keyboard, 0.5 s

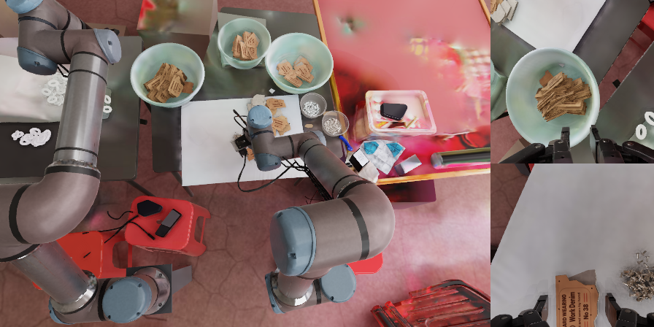R 72 1075 389, 0 100 0, -48 0 88, 66. L -411 797 613, 23 95 22, -72 32 -61, 25. Camera 1108, 4 95 30, 100 -4 0

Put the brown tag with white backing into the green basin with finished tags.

R> a1 f4 s1 q1
